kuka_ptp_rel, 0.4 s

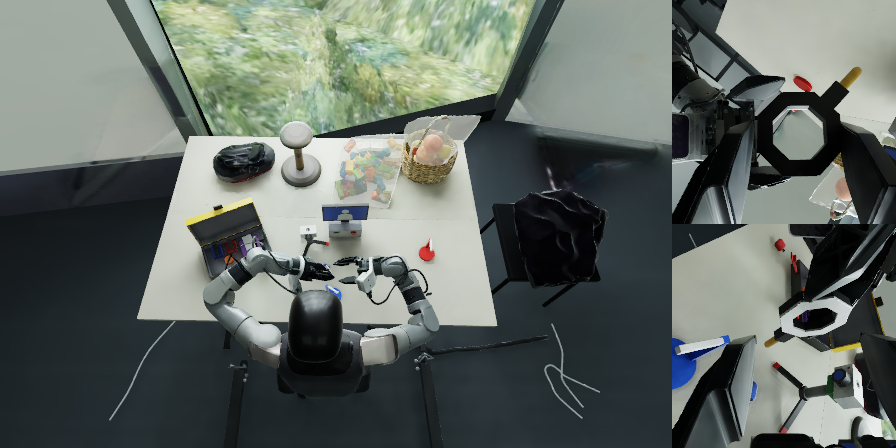R joints -32 -52 21 -1 22 -39 69, 239 -43 170, -2 95 -30, 57 26 78, 57. L joints -74 66 -53 -14 56 -55 0, 235 -8 170, 4 -82 -57, 71 42 -56, 44. Camera -144 -41 1193, 47 1 -88, 1 -100 0

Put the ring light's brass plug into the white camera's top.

R: PTP_REL {A1 0.37, A2 -0.46, A3 -0.36, A4 -1.09, A5 -0.50, A6 0.17, A7 -0.49}
R: GRIP(57.8)
L: PTP_REL {A1 0.29, A2 -0.07, A3 0.25, A4 -0.44, A5 0.61, A6 0.01, A7 0.31}
L: GRIP(0.0)
